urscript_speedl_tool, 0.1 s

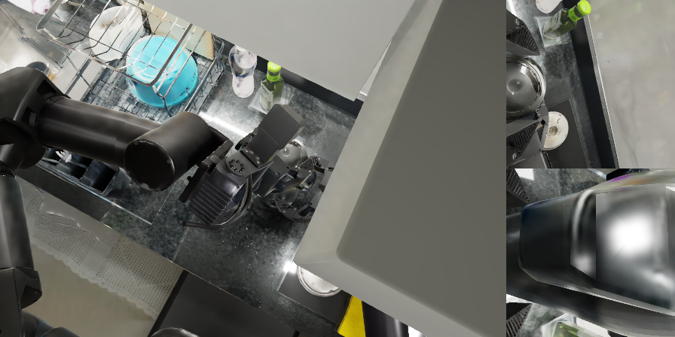R 72 877 204, -69 55 47, 56 -2 83, 103. L 75 690 220, 48 74 47, 70 0 -71, 76. Camera 1012, 0 97 25, 100 0 0

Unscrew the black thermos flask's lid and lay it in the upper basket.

speedl(in_tool([0.003, -0.002, -0.002, 0.01, 0.00, -0.03]), a=5) # right
rq_move(100) # right
speedl(in_tool([0.026, -0.014, -0.017, 0.03, 0.01, -0.01]), a=5) # left
rq_move(169) # left
